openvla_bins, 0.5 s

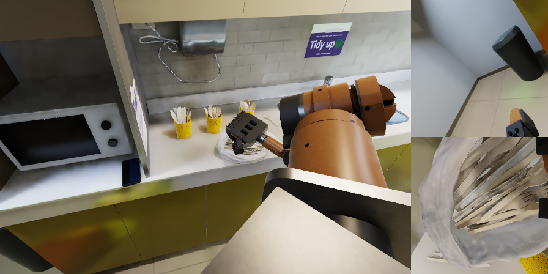R 147 23 998, -2 56 83, 13 82 -55, 5, tips -99 -85 138, -79 -90 138, -50 -97 130, -37 -90 43, -19 -109 34. L -726 765 541, -82 9 56, 46 -48 75, 151, tips -95 46 167, -183 208 116, -160 232 110, -37 91 43, -18 109 35. Base. Head -45 38. Camera 687, -1 -79 -61

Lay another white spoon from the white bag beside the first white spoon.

124 118 133 128 128 128 45 130 132 133 121 117 136 117 109 139 128 128 128 128 128 128 128 128 128 128 128 128 255 128 128 128 128 128 128 128 128 128 128 128 128 128 128 128 128 128 128 128 128
